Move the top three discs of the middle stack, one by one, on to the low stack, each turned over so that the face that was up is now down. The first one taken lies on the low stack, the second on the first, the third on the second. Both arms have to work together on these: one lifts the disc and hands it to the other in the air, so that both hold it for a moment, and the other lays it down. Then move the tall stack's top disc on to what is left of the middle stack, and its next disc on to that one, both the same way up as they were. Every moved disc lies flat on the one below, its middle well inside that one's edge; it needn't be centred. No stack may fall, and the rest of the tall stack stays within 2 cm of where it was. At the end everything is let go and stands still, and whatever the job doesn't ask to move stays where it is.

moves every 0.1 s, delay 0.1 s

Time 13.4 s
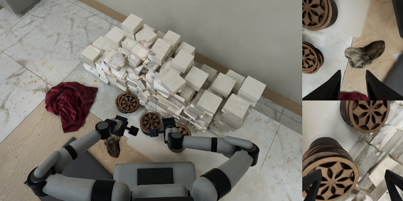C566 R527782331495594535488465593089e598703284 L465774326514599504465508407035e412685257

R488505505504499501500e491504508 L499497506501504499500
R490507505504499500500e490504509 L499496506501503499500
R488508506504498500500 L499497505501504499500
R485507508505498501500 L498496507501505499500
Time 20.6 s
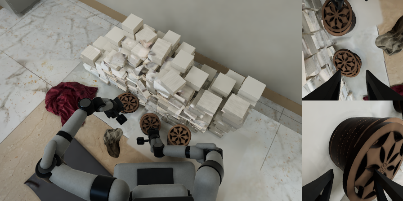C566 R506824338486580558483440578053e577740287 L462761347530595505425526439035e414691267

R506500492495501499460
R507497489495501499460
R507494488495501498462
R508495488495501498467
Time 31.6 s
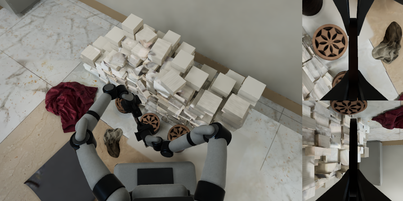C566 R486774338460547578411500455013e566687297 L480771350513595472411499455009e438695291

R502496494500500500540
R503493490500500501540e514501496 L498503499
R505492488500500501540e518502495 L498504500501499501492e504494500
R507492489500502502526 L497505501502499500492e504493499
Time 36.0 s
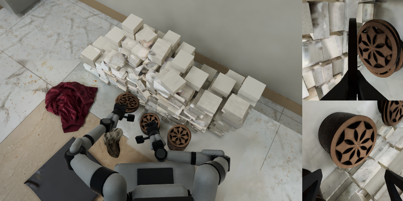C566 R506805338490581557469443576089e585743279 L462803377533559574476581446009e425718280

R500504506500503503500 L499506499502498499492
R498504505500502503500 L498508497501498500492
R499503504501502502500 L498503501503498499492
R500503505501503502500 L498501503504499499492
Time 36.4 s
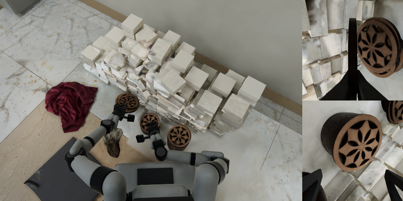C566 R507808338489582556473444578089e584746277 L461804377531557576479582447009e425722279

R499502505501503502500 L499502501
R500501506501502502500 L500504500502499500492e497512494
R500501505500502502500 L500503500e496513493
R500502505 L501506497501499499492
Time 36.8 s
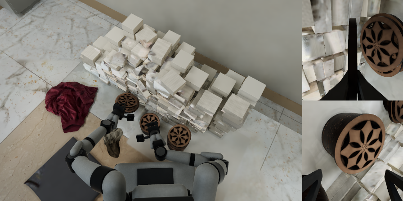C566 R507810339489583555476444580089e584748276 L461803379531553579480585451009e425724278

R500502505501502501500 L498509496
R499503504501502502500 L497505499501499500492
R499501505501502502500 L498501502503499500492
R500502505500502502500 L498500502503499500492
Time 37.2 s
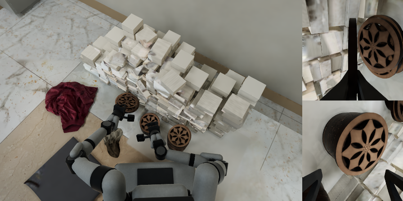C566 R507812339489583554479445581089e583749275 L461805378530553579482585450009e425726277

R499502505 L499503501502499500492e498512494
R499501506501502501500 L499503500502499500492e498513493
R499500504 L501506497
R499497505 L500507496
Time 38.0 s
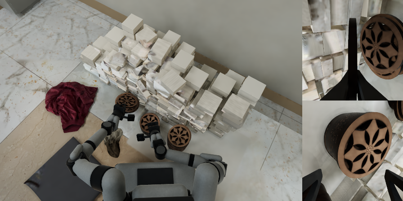C566 R507814339489584553481446582089e583751274 L461806379530551581483586452009e425729275

R499497504
R500498503
R502500502
R501500501
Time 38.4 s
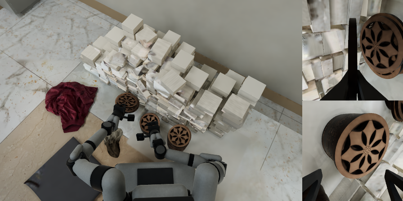C566 R507814340489584554481445581089e582751275 L460806379529551581483586452009e425730275

hold
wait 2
L500504503501499499492
L502508507
L504511508
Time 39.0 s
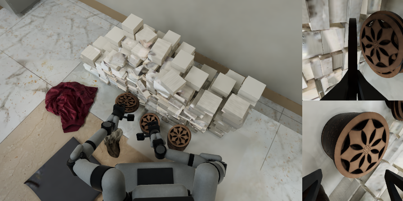C566 R507814340489584554482445581089e582751275 L459807380528551582483586452009e425731276

L509511507
L508511508e512517502
L507510507e511517501
R499506499500501501500 L506514502
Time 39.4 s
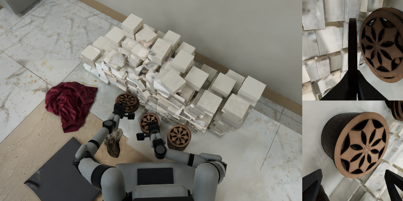C566 R507814340489584554482445581089e582751274 L460810384528549583483587454009e430736277

R497512499 L505516499
R496515498 L504511500
R495516496 L504505501
R495514498 L504501500e501508496
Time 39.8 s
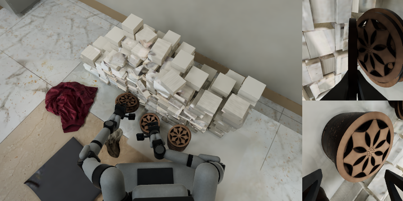C566 R507817341490583555483444581089e581753273 L460816384528550582483586452009e433739278

R496516498 L503501500e499508494
R495516497 L505503497
R496515497 L503504497
R497515498 L503502498499501500532
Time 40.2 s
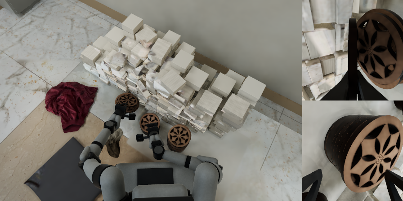C566 R506823340490583555483444581089e578756272 L461816385528550582484587453009e433741277

R498515498 L502503498498501500532
R498515498 L501503498498500500526
R498511496 L500506496496500501506e497503496
R498507495 L499509494493500502500e497502496
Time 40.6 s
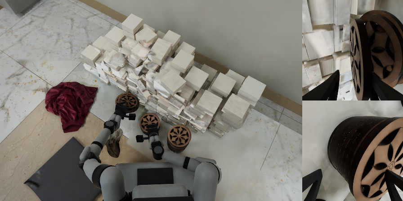C566 R506828340490583555483444581089e577758271 L461817384528551581483586452039e433741277

R499506491 L497512491493500503500
R500506488 L495513490494500503500
R501506487 L497513490494500502500
R501506484 L498513489494500502500
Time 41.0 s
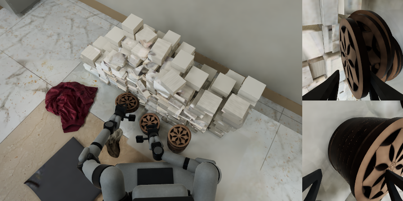C566 R506828340489582556484443581089e577758270 L460820382527559577480581445039e432742276

R502506483 L497512488494500502500
R501506483 L497511488495500501500
R502505484498500500484 L495508488496500501500
R501504485498500500484 L495506485497500501500
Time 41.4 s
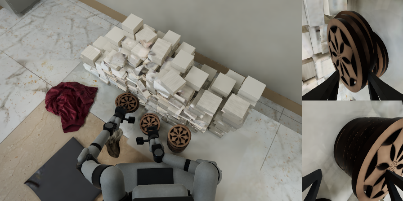C566 R506828337489582556484443580086e578758268 L459824378525564573478577440039e431741275

R501505484498499500490 L495505485497500500500
R501506488498499500484 L496500486496500500500
R501504493498499500484 L497495486496502501500
R500504495497500500491 L499492489497502501500
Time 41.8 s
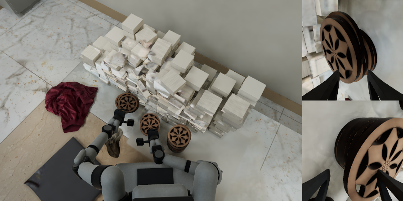C566 R506827336488581558484441579061e579758268 L458825372526567570476574437039e427739272

R501506494496500499483 L497490493497502501500
R501506494496500500483 L498485496497503501500
R501507493496500500490 L500483496497504502500
R502509490495500499500 L501484495496504502500
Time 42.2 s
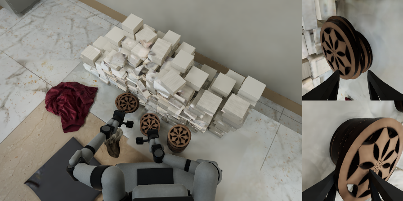C566 R505825338488580558484441579043e578758268 L457821369527570566473571435039e423735271

R502509490495500499500 L501485494496504501500
R502508491496500500500 L501485494496504501500
R502508491496499500507 L500490496497502501500
R502505491496499500490 L501490496497502500500
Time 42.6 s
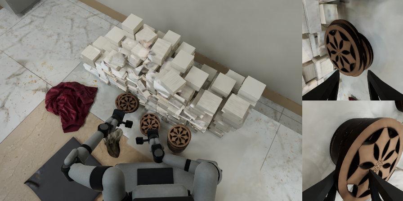C566 R505825338488581558484441579043e578758269 L458815367528574561468568434039e420729270

R502502490496500499490 L502489494496503501500
R502500490496500499490 L502485494496504501500
R502500489496500499461 L501483496497504501500
R502500489497499499462 L501484495496504501500
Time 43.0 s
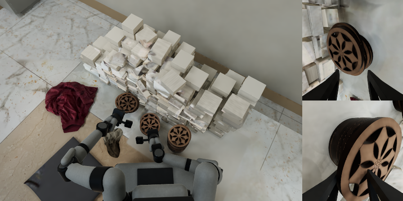C566 R505822338488581558485441579036e579757269 L458811366530576557464564432039e418725269

R503501488496499499466 L501486493496504501500
R503503487495499499468 L502485493496504501500
R503505487495499499470 L501489495497503501500
R503504487495499499471 L501489495497503501500
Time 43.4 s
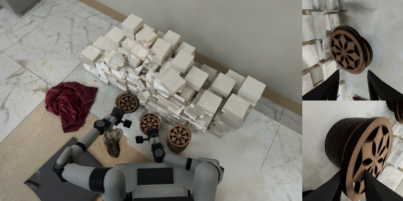C566 R505819338488580558485440579029e580755270 L458806364531579552460561431039e416719269

R503501487495500499472 L502488494496504501500
R502499488496500499473 L503485493496504501500
R502499489496499499474 L502483495496504501500
R502499489496499499476 L502485493496504501500
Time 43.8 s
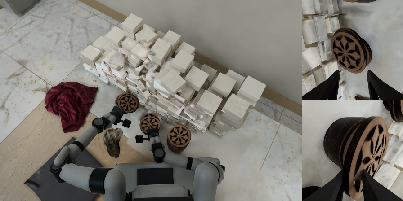C566 R505815338488580558485441579024e581754272 L459801362532582547455557431039e415715268

R502498489496499499477 L501485493496504501500
R501497489496499499478 L502485493496504501500
R502500490496499499479 L502489495497503501500
R501500493496499499480 L502488495497503501500
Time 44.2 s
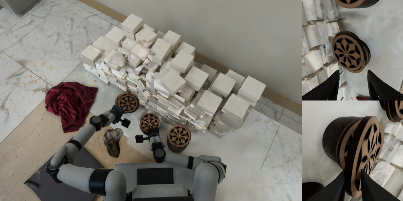C566 R506811337488581558485441579020e582752273 L459795360533585542451553431039e414711268

R501499494496500499481 L503488492496504501500
R500496496496500500482 L502485493496504501500
R499495496497499500483 L502484494496504501500
R499495497497499500484 L502485494496504501500
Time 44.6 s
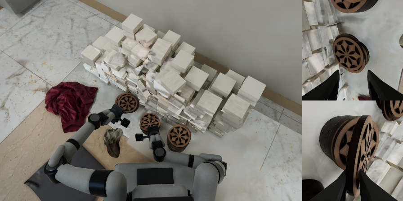C566 R506808339488581557485441579016e583750275 L460791358533587536447549431039e413707267

R500496497496499499485 L502484494496504501500
R500496496496499499487e501491508 L502484494496504502500
R500499494496500499488 L502487495498503501500
R499499495496500500489 L502487496498503500500
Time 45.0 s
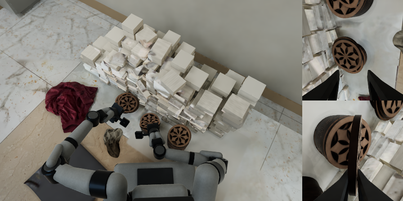C566 R505803341488581558484441579011e583747278 L460786356533590530442544431039e413703267

R498500495496499500490 L502486494496503501500
R498497498496499500491 L501484494496503502500
R497494500497499500491 L502482495497504501500
R497492502 L502483494497504501500
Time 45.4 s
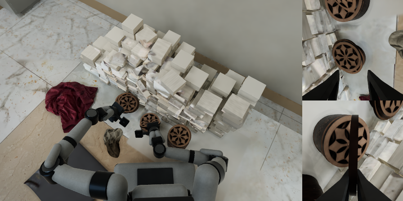C566 R505801342489582556484443581010e583745280 L461781353532591524439540432039e413700266

R497490504 L501484495497504501500
R497489505 L502483495497504501500
R496489505 L502486497497503501500
R497490503 L501486497497503501500
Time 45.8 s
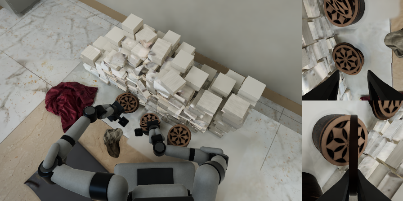C566 R505799343489583554483445582009e583743282 L461776351532593519434536434039e413698266

R497490501501499500491 L502485495497504501500
R497489501501498499491 L501483495497504501500
R496490500501497499491 L501483496497503501500
R496490500501497499491 L500483496497503501500
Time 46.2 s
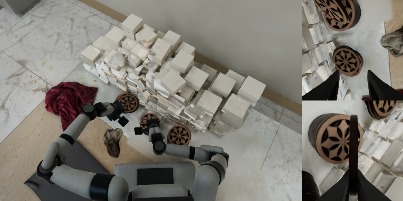C566 R505796344490583555482444581009e583741283 L462771349531594513430532436039e413695266

R496491500 L500483495496504501500
R497493499 L500488497498502501500
R495493498503493496491 L501488498498502501500
R493492496506489492491 L501487495497503501500
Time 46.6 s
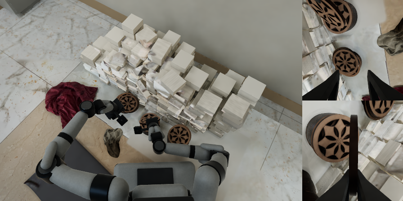C566 R504793345489582556479443579009e583739285 L462766348530595508427528437039e413693266

R495494497504491493491 L502488497498503500500
R496494499505491492491 L500492501
R494492499507487490491 L500498500
R491493496508484488491 L501499499
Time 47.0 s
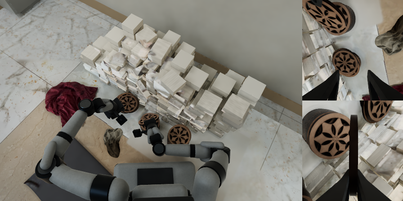C566 R502790344490578561463440571009e583733287 L462763347529595506426526438039e413692266

R493491499509485488491 L501499499
R492491498509485488491 L501499499
R491491498509484488491
R492491498508484487491
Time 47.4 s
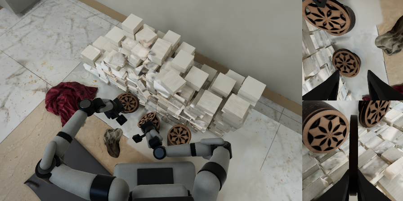C566 R499788343488572568440440553009e582725291 L462763347530595505426526438039e413692266

R493491498508485487491
R492491498509485488491
R492492498509485488491
R492492497509485488491
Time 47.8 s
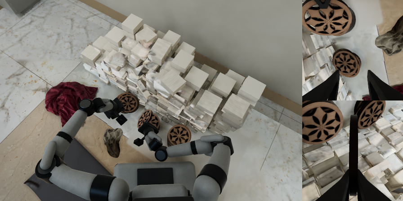C566 R496784342485565574422446531009e580718293 L462762347530595505426527439039e413692266

R492491498509485488491
R492491498508485487491
R493492498508485487491
R496495499506491492491
